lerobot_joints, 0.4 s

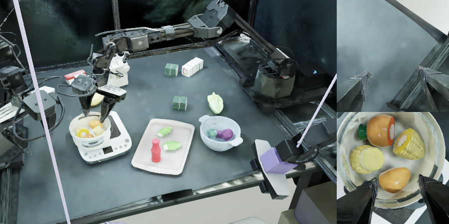R joints 0 47 -45 11 67 -50, -41 166 96, -18 34 -92, 68 72 13, 42. L joints -55 -23 32 0 67 -2, -227 308 199, -21 -14 -97, -58 81 2, 48. Camera -857 203 744, 74 -24 -62, -31 -95 0
{"right_j1.pos": -0.1, "right_j2.pos": 47.1, "right_j3.pos": -45.3, "right_j4.pos": 10.7, "right_j5.pos": 67.0, "right_j6.pos": -49.6, "right_grip.pos": 63, "left_j1.pos": -55.0, "left_j2.pos": -23.0, "left_j3.pos": 31.7, "left_j4.pos": -0.3, "left_j5.pos": 66.5, "left_j6.pos": -1.6, "left_grip.pos": 72}

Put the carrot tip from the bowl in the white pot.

{"right_j1.pos": -0.5, "right_j2.pos": 44.1, "right_j3.pos": -46.5, "right_j4.pos": 10.5, "right_j5.pos": 71.2, "right_j6.pos": -49.6, "right_grip.pos": 61, "left_j1.pos": -55.0, "left_j2.pos": -23.0, "left_j3.pos": 31.7, "left_j4.pos": -0.3, "left_j5.pos": 66.5, "left_j6.pos": -1.6, "left_grip.pos": 72}
